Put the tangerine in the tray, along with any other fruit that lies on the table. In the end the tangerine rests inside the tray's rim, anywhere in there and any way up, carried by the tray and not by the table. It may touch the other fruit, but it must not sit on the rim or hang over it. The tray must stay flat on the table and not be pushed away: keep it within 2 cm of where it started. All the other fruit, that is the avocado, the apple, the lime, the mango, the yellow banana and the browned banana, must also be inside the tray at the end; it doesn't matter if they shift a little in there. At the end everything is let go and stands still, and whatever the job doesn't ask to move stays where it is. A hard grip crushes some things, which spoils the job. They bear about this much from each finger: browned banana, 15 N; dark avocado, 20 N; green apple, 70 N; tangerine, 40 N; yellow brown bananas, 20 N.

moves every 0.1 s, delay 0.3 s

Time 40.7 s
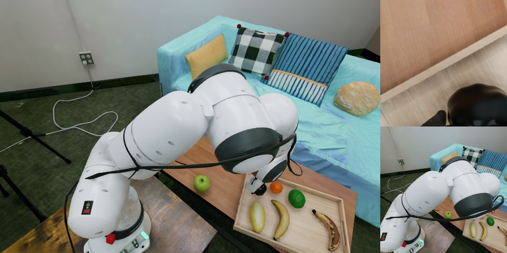C545 R584719359500600500578500562059e521566318

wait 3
R499485499
R499471499
R495447499500502500500
R488428499500505501500
R468420499500515502500
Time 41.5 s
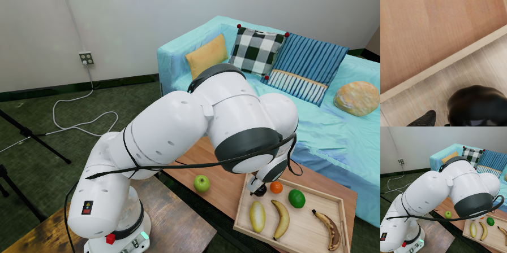C545 R585718359500600500578499562079e520565318

R450421498500522502500
R428437498500532502500
R414452498500538502500
R405470498500543502500
R405481499500546501500
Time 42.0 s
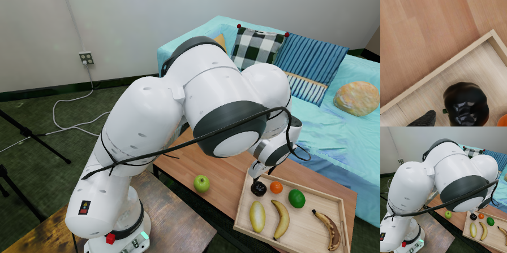C545 R582696361502600500587498550079e508551317

R407488501501545500500
R409492502501544499500
R414492502501537498500
R418492501501531498500
R433491499500520497500
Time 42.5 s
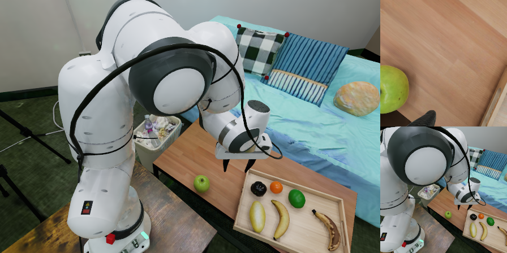C545 R546688364498600499600502491079e482536321

R447491497500513497500
R469492496500507496500
R486493497501504497500
R496494498501502497500
R500495500502502498500
